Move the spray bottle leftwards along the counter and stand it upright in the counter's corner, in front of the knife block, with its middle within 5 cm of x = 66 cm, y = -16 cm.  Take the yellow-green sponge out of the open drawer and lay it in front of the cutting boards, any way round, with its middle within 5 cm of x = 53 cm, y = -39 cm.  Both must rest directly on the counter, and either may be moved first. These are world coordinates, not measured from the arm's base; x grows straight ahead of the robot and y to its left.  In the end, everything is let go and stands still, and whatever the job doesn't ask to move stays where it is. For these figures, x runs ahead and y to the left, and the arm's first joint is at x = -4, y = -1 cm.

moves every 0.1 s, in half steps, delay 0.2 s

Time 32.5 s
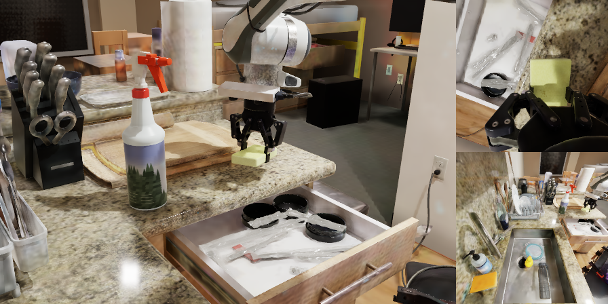C521 R514597488493599487415500552059e569481400

R484528508495502507490
R487510505495502507490
R488500503497502508490
R490498500497502508490
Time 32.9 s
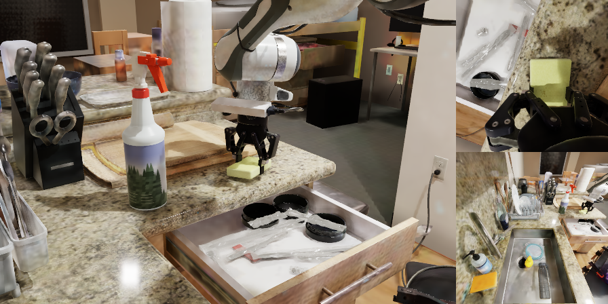C521 R511605491494599486414502552059e565488404

R491500499495502507490
R492500497495502507490
R494500498497502505490
hold
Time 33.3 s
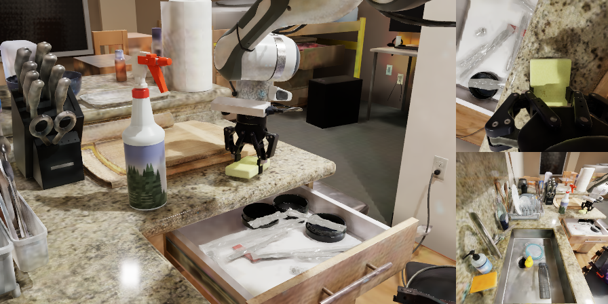C521 R511605492493599486415501552059e565488405

hold
hold
hold
hold
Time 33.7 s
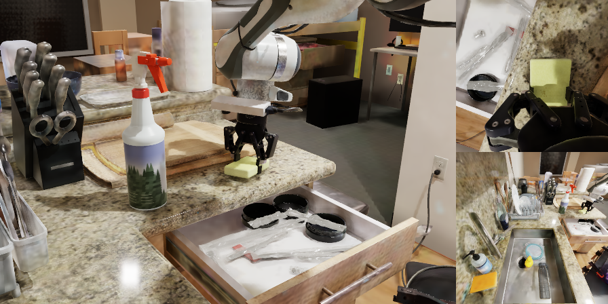C521 R510605492491599485415501553059e566488405

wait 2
R502500501500498500525
R502500501500498500525
R502488501500498500525
R503478502500500500518
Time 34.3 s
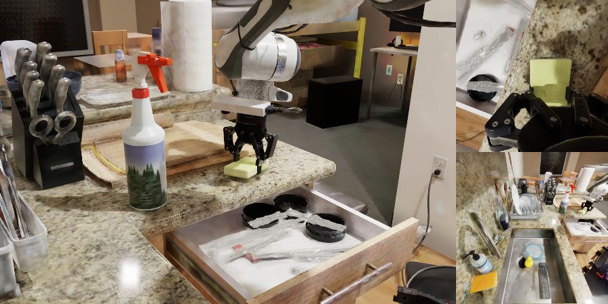C521 R510605492491598485415501553063e566488405

R504450505500500500509
R507426505
R511392505
R515366506
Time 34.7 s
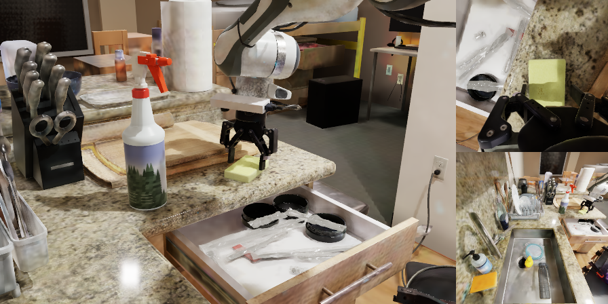C521 R509602492491598484415500552084e566488405

R518370503
R519384501
R517426500501504496500
R516464499502504494500
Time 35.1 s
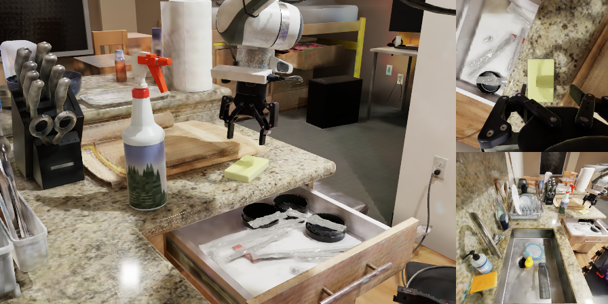C521 R509585493489598484414499551084e569483404

R516490499502506494500
R514500498503506492500
R514502498502506494500
R514502498502504494500
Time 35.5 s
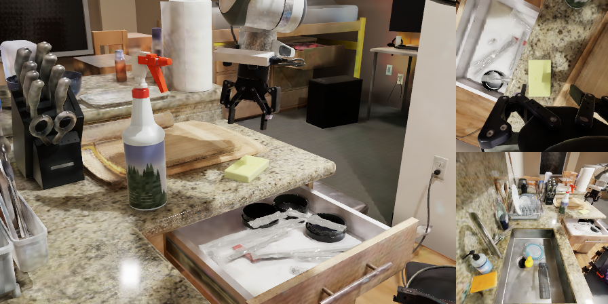C521 R509578494489598484414498550084e571481402

R510500497502504494500
R508500496
R503498495
R502498494
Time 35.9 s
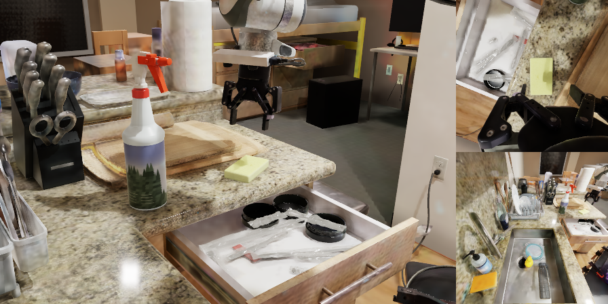C521 R510579494490598484414500552084e571481402

R501496496
R501496498
R503496500
hold
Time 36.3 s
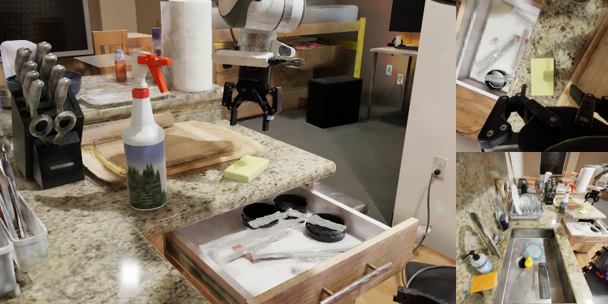C521 R511579493492598485415501552084e571480402

hold
hold
hold
R498502503
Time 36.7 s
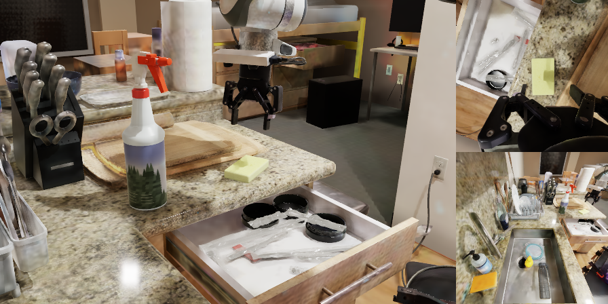C521 R511578493492598485415501553084e572480402

R498502503
R498502503
R498502503
R498502503
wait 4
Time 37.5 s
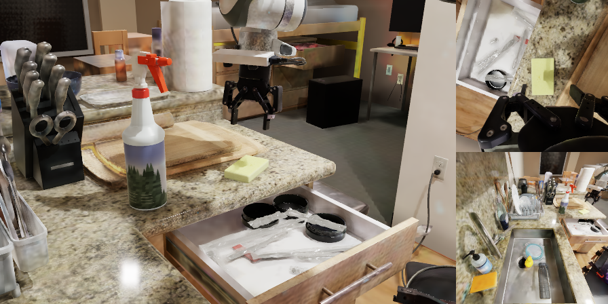C521 R511578493491598485415501553084e572480401

hold
hold
hold
hold
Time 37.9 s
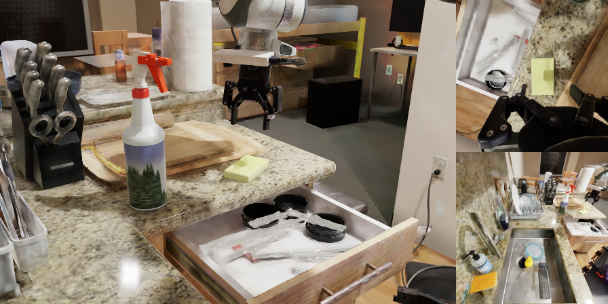C521 R511578493491599485415501553084e572480401

done
